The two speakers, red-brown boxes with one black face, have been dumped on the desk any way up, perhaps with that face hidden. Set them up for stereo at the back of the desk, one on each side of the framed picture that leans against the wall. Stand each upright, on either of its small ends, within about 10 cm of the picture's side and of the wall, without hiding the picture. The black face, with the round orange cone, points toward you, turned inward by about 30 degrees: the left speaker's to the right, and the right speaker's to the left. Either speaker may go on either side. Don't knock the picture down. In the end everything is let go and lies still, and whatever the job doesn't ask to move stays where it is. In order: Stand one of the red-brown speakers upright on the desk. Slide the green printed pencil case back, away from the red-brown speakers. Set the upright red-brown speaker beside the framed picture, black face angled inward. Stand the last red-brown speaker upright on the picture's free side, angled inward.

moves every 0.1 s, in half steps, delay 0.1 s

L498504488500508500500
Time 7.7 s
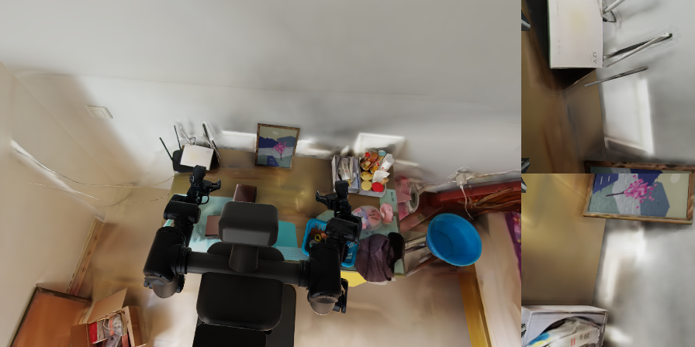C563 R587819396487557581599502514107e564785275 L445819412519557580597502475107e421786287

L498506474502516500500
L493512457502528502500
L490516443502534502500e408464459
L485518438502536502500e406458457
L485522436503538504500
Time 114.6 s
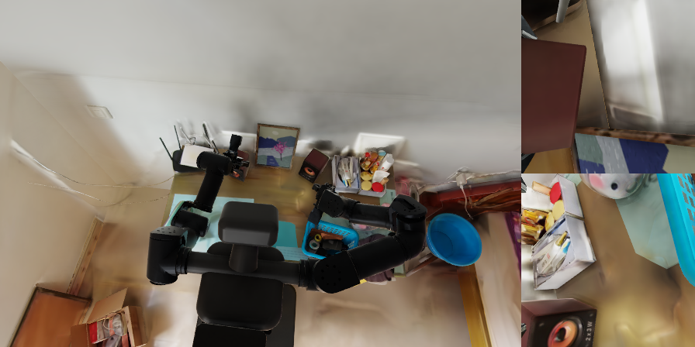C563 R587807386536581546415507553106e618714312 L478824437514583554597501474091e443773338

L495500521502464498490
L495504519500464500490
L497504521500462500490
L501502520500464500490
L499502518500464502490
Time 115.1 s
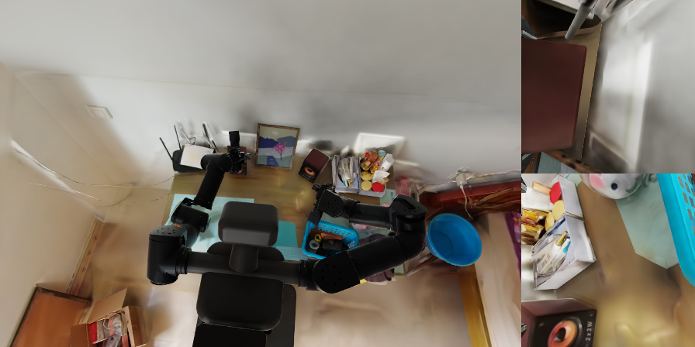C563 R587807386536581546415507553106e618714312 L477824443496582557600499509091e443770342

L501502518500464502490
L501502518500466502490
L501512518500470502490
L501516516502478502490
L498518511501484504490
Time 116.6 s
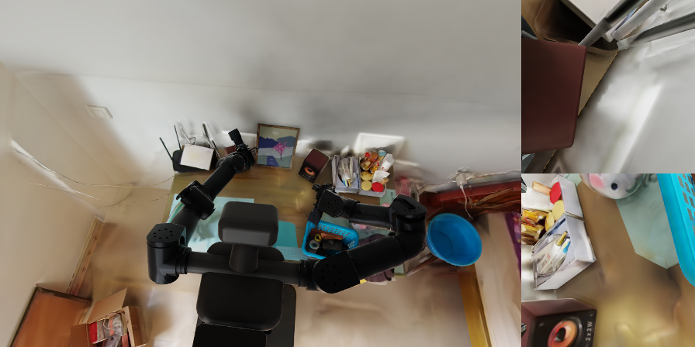C563 R587807386536581546415507553106e618714312 L476830449474582551588498548091e449758352

hold
L500502498500502502517
L500502498500500500517
L500502498500500500515
L497504496498500500505
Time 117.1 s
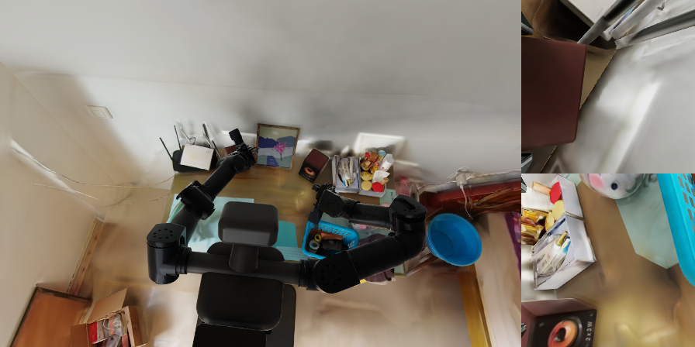C563 R587807386536581546415507553106e618714312 L476830449474582552588498547104e449758352

L497504496
L498504498
hold
L504484487
L512464478
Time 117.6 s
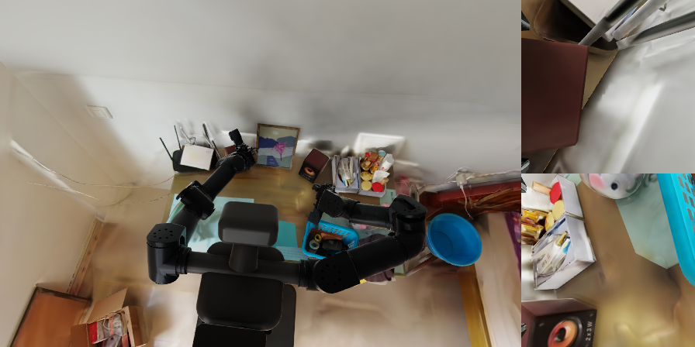C563 R587807386536581546415507553106e618714312 L476830448473582551588499547107e448759351

L524436461
L530416448
L535406443e456524481
L535406441e464512490
L519442468
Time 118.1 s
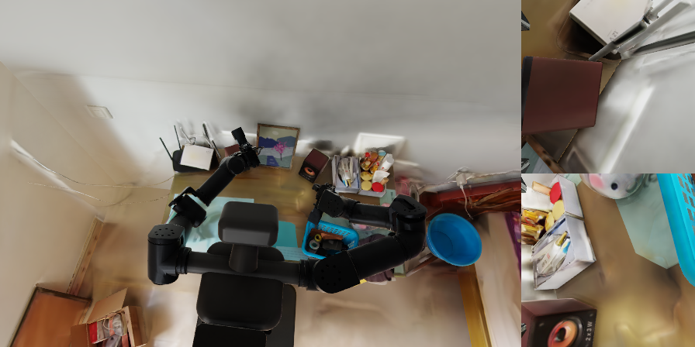C563 R587807386536581546415507553106e618714312 L482811437473583550588499548107e440765347

L512482490
L500504498
hold
hold
hold
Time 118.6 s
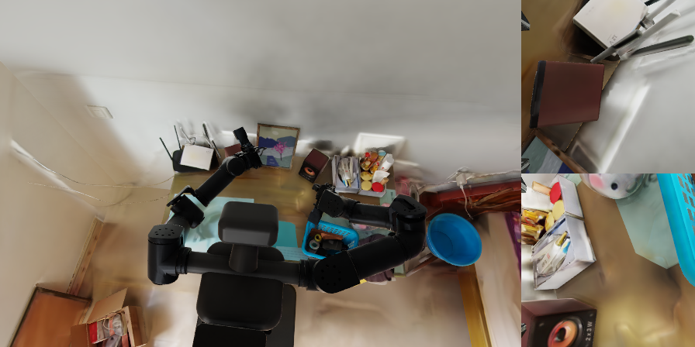C563 R587807386536581546415507553106e618714312 L484807434474582551588499547107e438766346

hold
hold
hold
hold
hold
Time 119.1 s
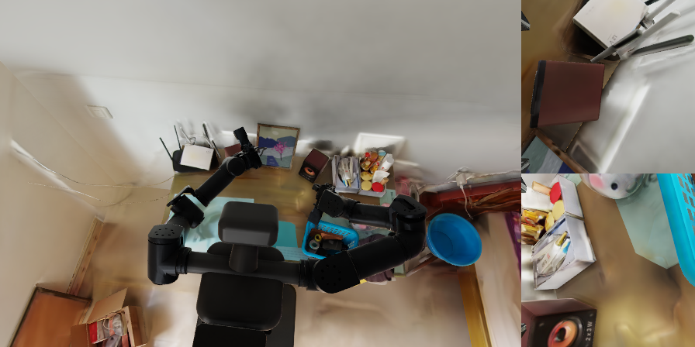C563 R587807386536581546415507553106e618714312 L484807434474582551588499547107e438766346

hold
hold
hold
hold
hold
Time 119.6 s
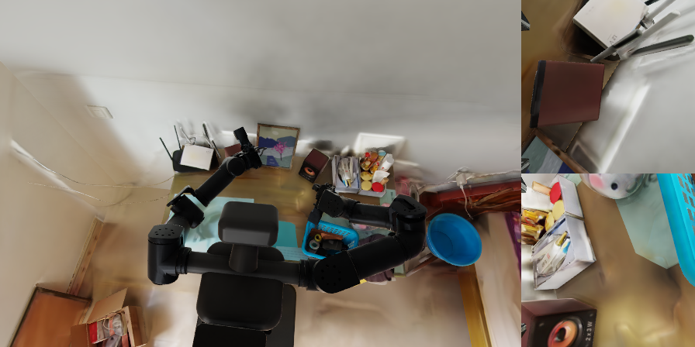C563 R587807386536581546415507553106e618714312 L484807434474582551588499547107e438766346

done
